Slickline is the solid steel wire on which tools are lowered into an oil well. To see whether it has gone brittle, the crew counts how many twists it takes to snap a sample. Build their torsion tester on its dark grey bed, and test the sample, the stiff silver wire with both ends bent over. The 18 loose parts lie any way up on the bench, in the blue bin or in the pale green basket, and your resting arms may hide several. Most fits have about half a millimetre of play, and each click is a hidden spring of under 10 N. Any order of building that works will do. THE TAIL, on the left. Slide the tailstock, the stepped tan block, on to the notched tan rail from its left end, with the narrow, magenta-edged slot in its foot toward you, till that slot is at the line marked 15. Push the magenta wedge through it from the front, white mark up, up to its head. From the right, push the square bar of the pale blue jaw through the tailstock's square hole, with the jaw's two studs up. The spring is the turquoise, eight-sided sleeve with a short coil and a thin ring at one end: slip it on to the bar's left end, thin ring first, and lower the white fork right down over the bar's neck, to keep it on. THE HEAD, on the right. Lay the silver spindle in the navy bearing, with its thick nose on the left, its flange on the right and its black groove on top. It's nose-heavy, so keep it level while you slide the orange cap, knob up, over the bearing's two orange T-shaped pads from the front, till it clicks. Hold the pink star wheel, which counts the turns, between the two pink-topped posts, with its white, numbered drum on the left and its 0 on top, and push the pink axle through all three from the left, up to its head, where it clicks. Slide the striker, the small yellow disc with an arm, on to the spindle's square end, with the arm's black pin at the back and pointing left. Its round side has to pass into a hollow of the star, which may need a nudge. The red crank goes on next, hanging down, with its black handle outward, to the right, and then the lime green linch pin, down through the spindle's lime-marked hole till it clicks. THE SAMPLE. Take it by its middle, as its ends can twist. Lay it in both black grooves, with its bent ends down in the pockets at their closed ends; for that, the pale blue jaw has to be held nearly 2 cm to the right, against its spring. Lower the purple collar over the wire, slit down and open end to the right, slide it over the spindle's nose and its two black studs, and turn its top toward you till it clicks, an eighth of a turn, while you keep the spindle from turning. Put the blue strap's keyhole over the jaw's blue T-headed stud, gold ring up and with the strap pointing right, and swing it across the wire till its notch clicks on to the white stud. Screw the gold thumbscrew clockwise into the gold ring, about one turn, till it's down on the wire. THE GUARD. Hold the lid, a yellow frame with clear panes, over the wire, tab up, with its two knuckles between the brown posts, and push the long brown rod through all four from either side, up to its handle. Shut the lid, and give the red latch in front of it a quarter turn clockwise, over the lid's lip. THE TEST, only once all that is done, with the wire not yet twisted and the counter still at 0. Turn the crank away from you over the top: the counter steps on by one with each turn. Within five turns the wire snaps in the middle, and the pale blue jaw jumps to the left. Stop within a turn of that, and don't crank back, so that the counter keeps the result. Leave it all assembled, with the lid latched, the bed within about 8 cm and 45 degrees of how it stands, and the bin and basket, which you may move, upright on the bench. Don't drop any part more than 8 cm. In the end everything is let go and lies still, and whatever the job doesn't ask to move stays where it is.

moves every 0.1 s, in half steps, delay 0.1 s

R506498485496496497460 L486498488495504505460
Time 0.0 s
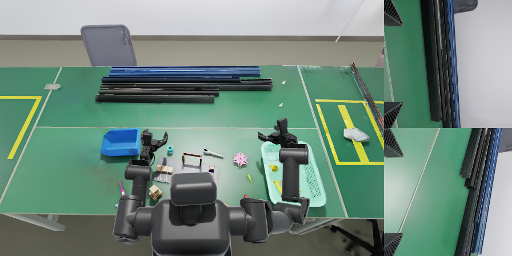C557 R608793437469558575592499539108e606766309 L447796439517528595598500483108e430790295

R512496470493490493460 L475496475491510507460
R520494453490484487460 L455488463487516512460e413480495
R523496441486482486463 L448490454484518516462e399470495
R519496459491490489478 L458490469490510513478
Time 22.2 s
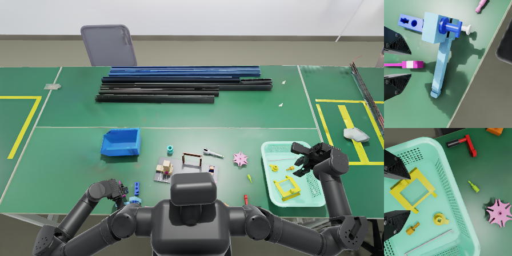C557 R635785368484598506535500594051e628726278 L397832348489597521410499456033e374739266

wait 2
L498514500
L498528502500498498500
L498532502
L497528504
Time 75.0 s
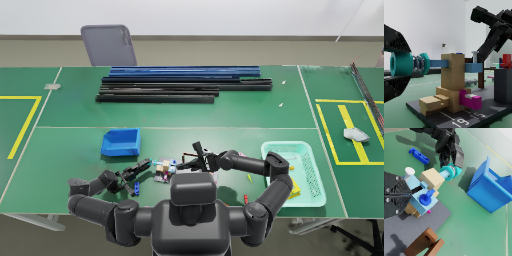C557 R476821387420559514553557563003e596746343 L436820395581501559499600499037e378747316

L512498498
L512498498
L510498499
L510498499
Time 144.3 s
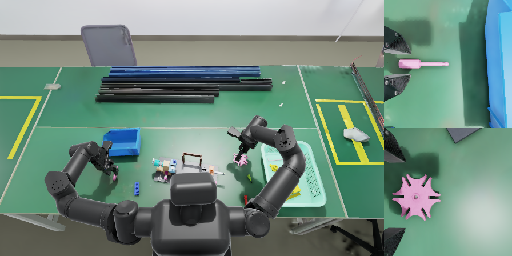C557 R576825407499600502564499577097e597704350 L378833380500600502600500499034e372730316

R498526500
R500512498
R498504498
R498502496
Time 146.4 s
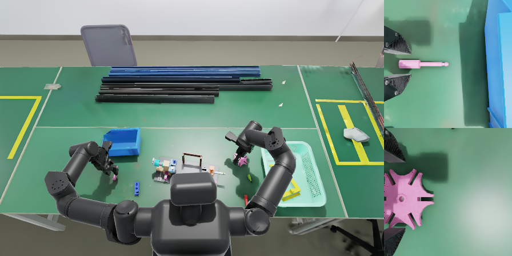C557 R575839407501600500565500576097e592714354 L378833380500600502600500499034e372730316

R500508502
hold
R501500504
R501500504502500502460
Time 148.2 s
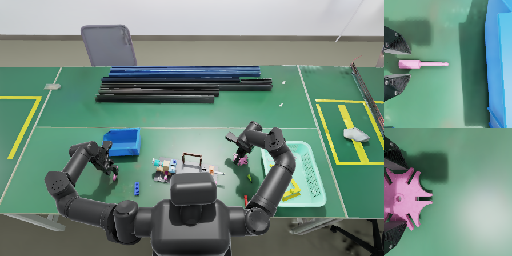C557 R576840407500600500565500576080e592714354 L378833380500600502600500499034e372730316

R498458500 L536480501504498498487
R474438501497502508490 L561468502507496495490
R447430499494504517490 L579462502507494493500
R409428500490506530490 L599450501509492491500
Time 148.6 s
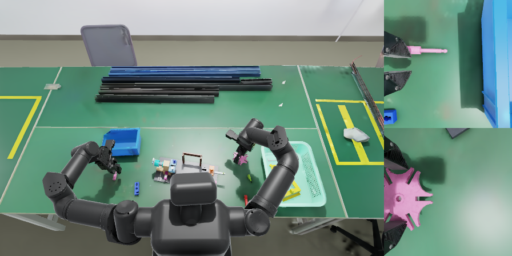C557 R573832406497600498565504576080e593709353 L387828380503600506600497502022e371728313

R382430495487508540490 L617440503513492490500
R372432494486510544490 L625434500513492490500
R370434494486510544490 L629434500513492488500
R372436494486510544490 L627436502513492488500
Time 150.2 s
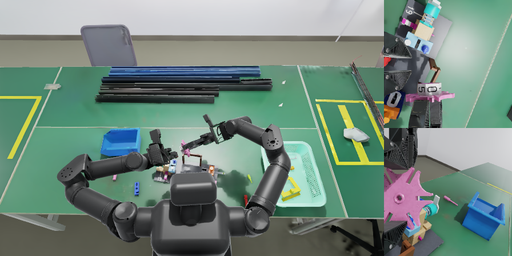C557 R486787399411541479528585545080e586716357 L475781384522589539592467522022e380728331

R471488498495502511490 L551486506506498497500
R484494498497502506490 L541502507
R494498499 L529516508e522492527
L513516506e510488515
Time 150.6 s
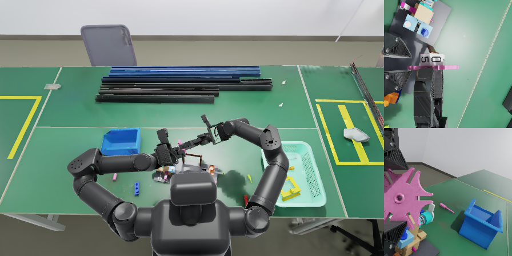C557 R482786398409536479525587543080e585718358 L484779386524587542591465521022e386729339

L502504504
hold
hold
hold
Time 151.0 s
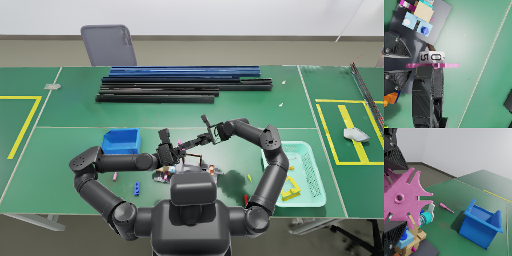C557 R482785398409536479524587542080e585718358 L485780386523588542591465521022e387728341

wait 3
L507516511502498498500
L510528519501498496500
L507528509
L505524507
L507522509e505492509
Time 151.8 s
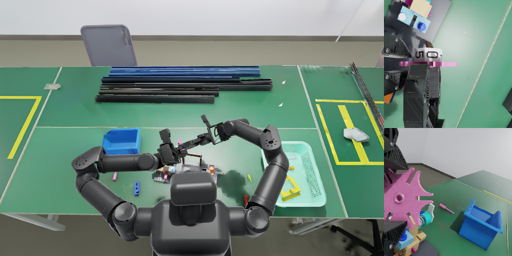C557 R482785398409535479524587542080e585718358 L487784389525587543590463522022e388729341

L505522507e505488507
L499510506
L501510506
L503512506
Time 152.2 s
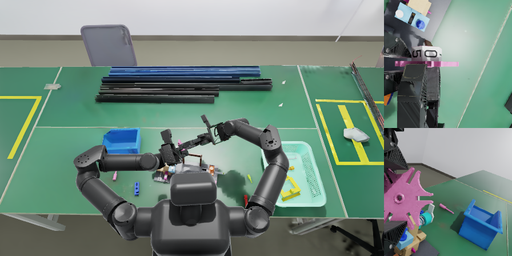C557 R482785398409535479524587542080e585718358 L488787391525587543590463522022e389728343

L505514505
L503516506
L503514506
L502510502
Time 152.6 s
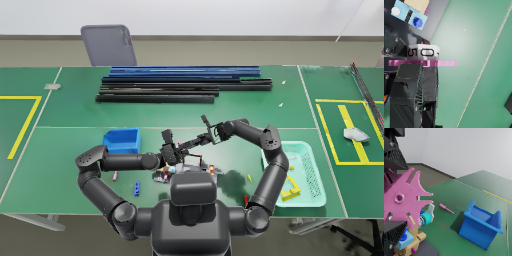C557 R482785398409535479524587542080e585718358 L488789392525587543590463522022e390729343

L502504500e501490504
Le500490502
L498500500500502500478
L500500498500502500478
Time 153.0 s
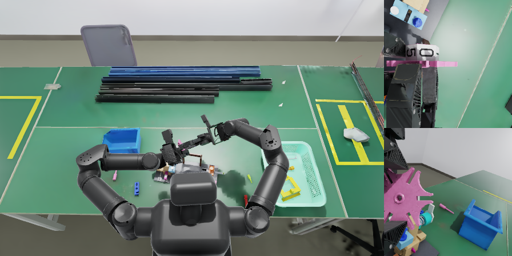C557 R482785398409535479524587542080e585718358 L489790392525587543590463522018e390728344

L498500500500500500486
L500498500500500500494
L500500500500500500494
L502500500500500500494
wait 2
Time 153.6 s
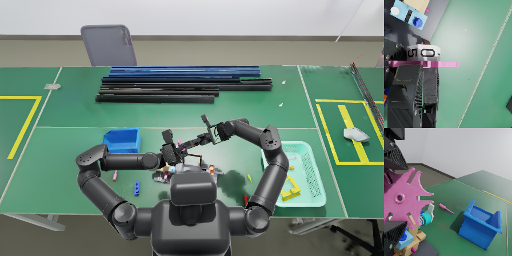C557 R482785399409535479524587542079e585718358 L488791392525587543590464522007e390728344

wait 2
R500498498
R500496498
R498496500500500500520
R498496500500500500520
R498496500500500500518
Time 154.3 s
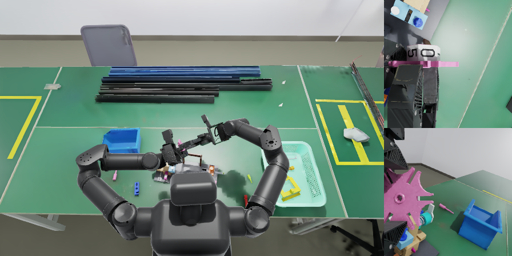C557 R482785398409535479524588542085e585718358 L489790392525587542591464522007e390728344

R500498500502500500509
hold
hold
hold
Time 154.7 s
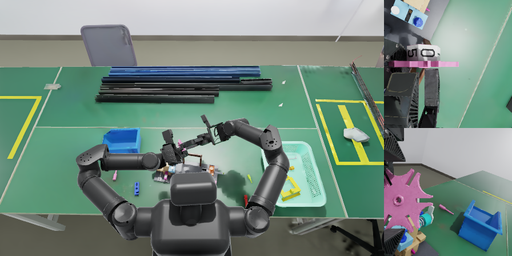C557 R481785398409535479524587542099e586718358 L489790392525587542591464522007e390728344

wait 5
R519494504
R537488509
R554472513502496500500 L498500498502506500494
R560460514506490499500 L496500497504510501494
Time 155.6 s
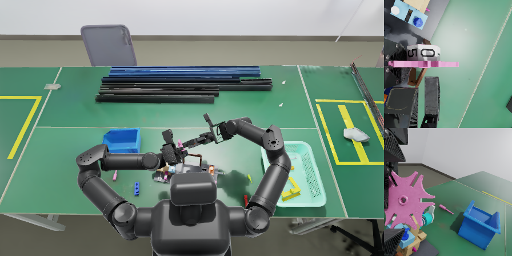C557 R486783399409535478523587543099e587716357 L489791392525587542591463521007e390728344

R546442514516482500460 L491498495508518503494
R528432511522474499460 L493498493510528503494
R505422505528466500460 L485500492513536506494
R492418501532462500460 L481500492515542508494
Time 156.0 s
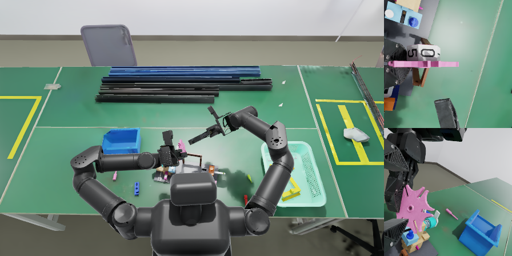C557 R494771400413538468515581556068e587709357 L488790390531585543593464503007e386726340

R486432500534458502460 L479498491517548508494
R486444500536456501469 L477498491519550508494
R486470498534458500483 L477498491517546508494
R488486498532458500494 L479500491517544508494
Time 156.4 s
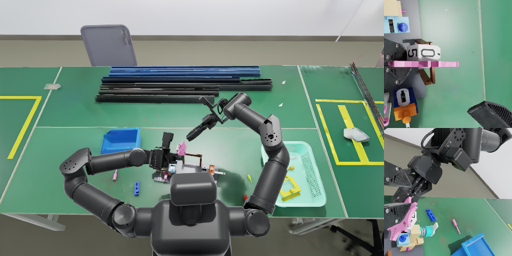C557 R492759400425547454494564576025e579701359 L485790388542581541589471465007e380721333

R490500497528462500500 L483498494515540506494
R490502499526468501500 L483500494513536506494e490478485
R492502499522472499500 L487498496511528505494
R494500497520474499500 L489498495508522503494
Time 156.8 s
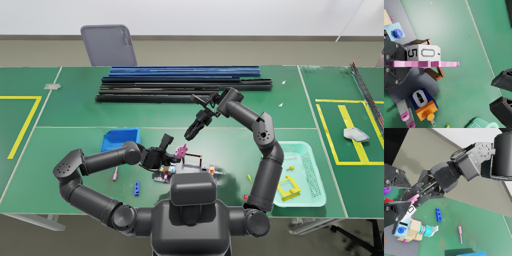C557 R490758399438558447472547584022e573699361 L482790385550579536576480439007e377718330

R494502497520474499500 L494498497506516503494
R494502499520474501500 L494498499506512503494
R490500499524468501500 L498498500504508499494
R490500497528464500500
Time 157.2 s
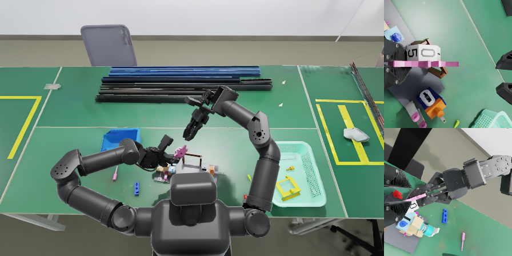C557 R489758399449566445456534583022e569699361 L480790385552578533569484430007e377716328

R487502496526466501500
R489502495524468501500
R489506493518476500500
R489508491514482500500
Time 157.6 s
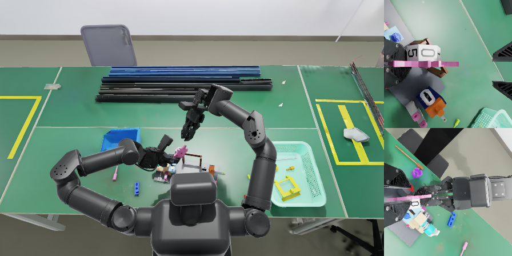C557 R487759398461576448437519575022e565698362 L480790385553578533569484429007e376716328

R490516487508490501500
R488522483504494499500
R495516489
R499508494
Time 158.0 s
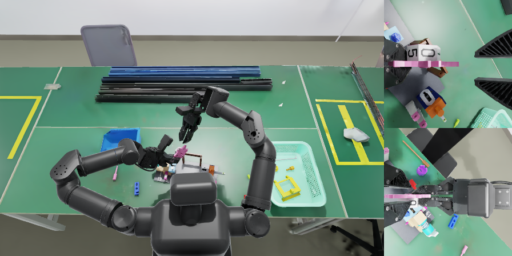C557 R485762396464579450432515572022e564698362 L480790385553578533569484429007e376716328

hold
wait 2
R495518491
R490532481
R493528481
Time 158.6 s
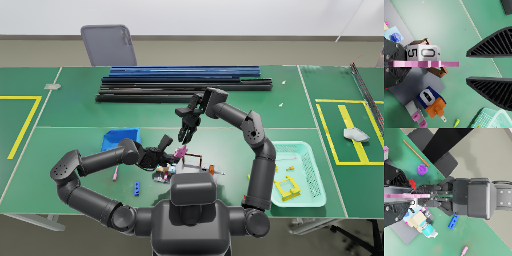C557 R484764395465579450431514571022e564698362 L480790385553578533569484429007e376717328

R496524484
R494522487
R494522487
R497514492
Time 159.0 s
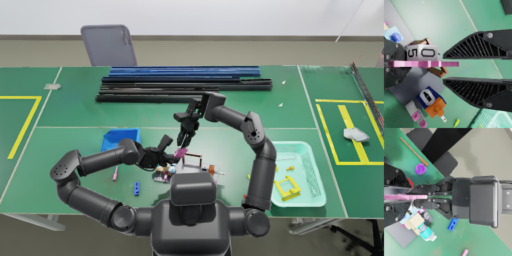C557 R483768392465579450431514571022e565699362 L480790385553578533569484429007e376717328

R497512494
R497514492
R496516488
R497514490e508516501
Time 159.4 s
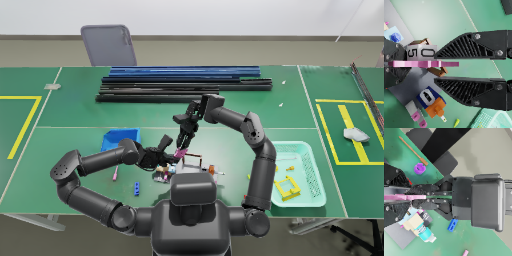C557 R482770391465579450431514571022e565699362 L480790385553578533569484429007e376717328

R497514490e508518503
R495508491
R498504496
hold
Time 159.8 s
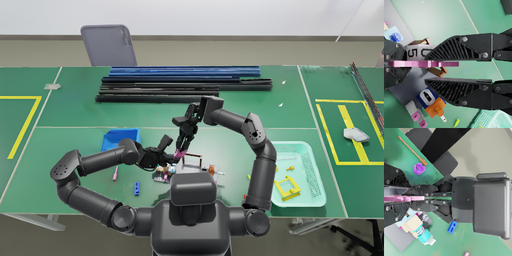C557 R481772389465579450431515571022e566701362 L480790385553578533569484429007e376717328

R500500500500500500478
R500500500500500500478
R500500500500500500486
R500500500500500500494
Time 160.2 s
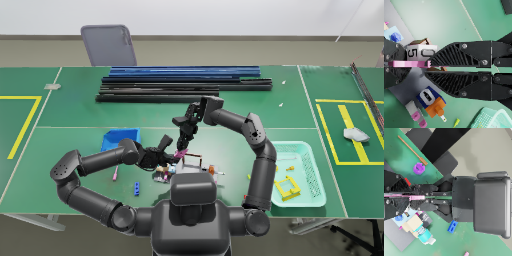C557 R481772389465579450431515571007e566701362 L480790385553578533568484429007e376717328

R500500500500500500494
R500500500500500500494
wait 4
L500500500500500500520
L500500500500500500520
L500500500500500502517
L500500500500500502507
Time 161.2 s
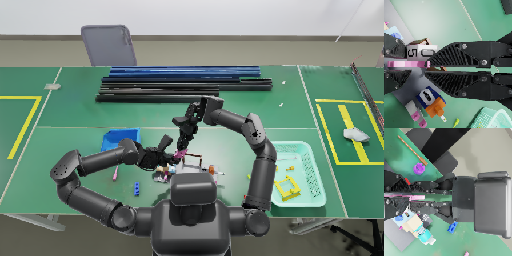C557 R481772389465579450431515571007e566701362 L480790385553578533569484429022e376716328

hold
hold
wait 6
L489486493
L480472486
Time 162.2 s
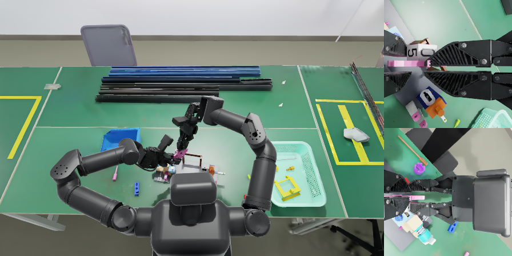C557 R481772389465579450431515571007e566701362 L480790384552579533569484429026e376716327

R509500495500498502494 L474460485
R519500490498494502494 L474458483
R526500487498490502494 L473458481
R528502482498488502494 L475460479500502500500
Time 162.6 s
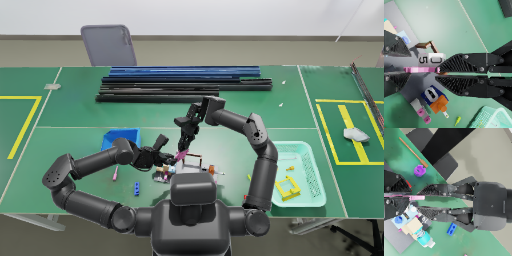C557 R484772388466578448429514569007e568702362 L475783381552579533569484429026e373714321

R552504469499482506494 L476466455501512506500
R573504458499474508494 L479472430502520512500
R600504447497468510494 L497502414500528518500
R609506438495462511494 L513530412501534522500
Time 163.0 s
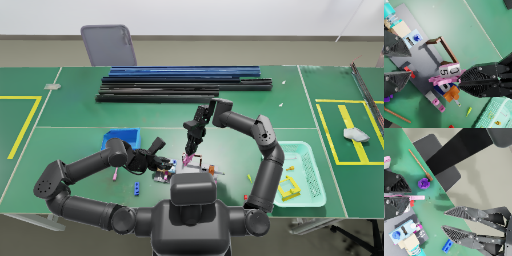C557 R495772381471577443418511556007e576703360 L470778370550582527562488423026e371712316

R609520440495462511494 L521542411499534522500
R598530443495464511494 L519542415499532520500
R582544451495472509494 L517538427498528516500
R569554459495478507494 L514532438498524514500e526482545
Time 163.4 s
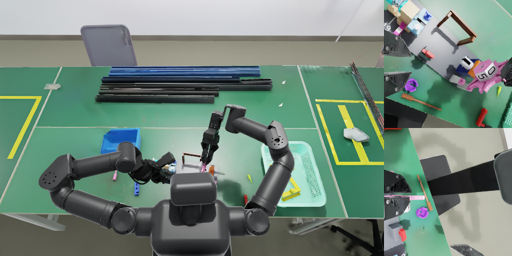C557 R516776370481574435406505532007e588708356 L474785354542589518545497411026e374710323

R554556467497482506494e508518497 L510524454498516512500e523482537
R543554474497486504494e498510502 L506516467499512508500
R534546484498488500494 L503510477501508504500
R525542489500492500494 L502508484501506504500
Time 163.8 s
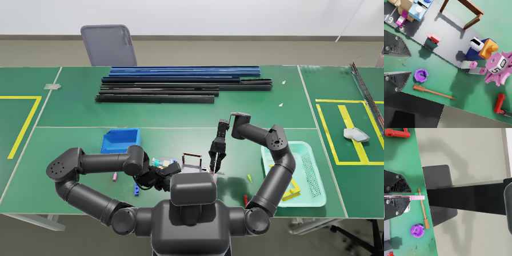C557 R527786363487571431402501520007e590713355 L475789346537592513535499406026e378708330

R515538490498494502494 L503506490
R511534493 L501504494
R506522497e487496508 L501502496
R502508498e489486505 L501502496
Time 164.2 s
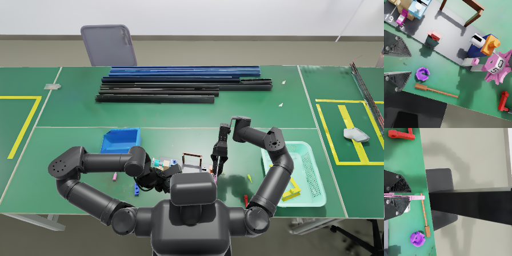C557 R530793361488571430401500517007e590717355 L476790345536592512533500406026e379707331

R502500504 L499502496
hold
hold
hold
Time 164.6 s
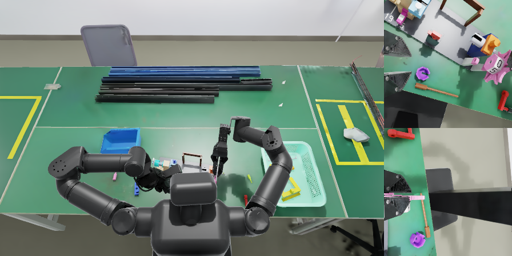C557 R530794362489571430401501517007e588716356 L476790344536592512533499406026e379708331

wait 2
R500502500
R500506500
R502508500
R502510498500502500494
R501510496e493490505
R501510496e489490505
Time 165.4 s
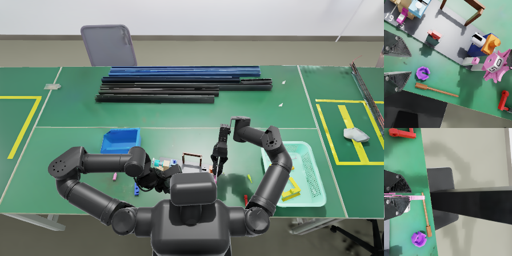C557 R530795362488571431402500517007e588716356 L476790344536592512533499406026e379708331

R504508501
R502508502
R500508500
R499510496
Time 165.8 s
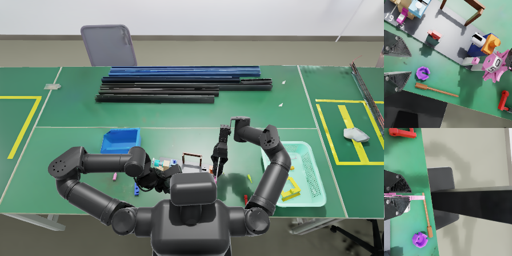C557 R530796362488571431402500518007e587715357 L476790344536592512533499406026e379708331

R500510498
R500510498e489496505
R500514498e487498506
R504516499
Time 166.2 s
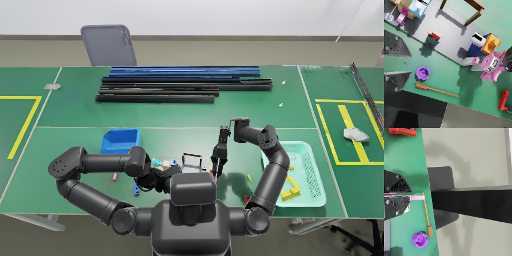C557 R530798362488571431402500518007e586715358 L476790344536593512533499406026e379708331

R502514500
R502516498
R502516498
R499514496
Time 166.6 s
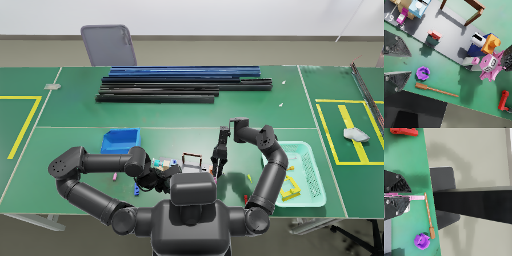C557 R530800362488571431402500517007e584716358 L476790344536593512533499406026e379708331

R499514496
R500516498
R500512498
R498512498
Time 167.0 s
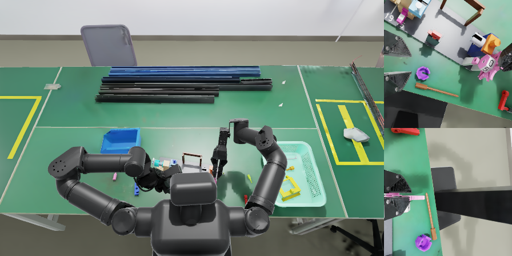C557 R530803362488571431402501518007e584718358 L476790344536593512533499406026e379708331

R500514498
R500512498
R500514498e488504504
R498516498
